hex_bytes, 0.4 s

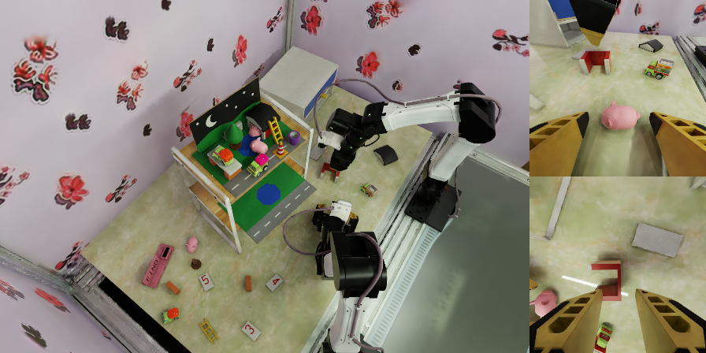R 239 954 641, -25 97 8, 32 1 95, 40. L 231 999 473, 29 39 88, 95 0 -32, 79. Camera 1024, 0 86 52, 100 0 0

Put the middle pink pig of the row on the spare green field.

80080080080080080092B7D88058527FD7E7801250
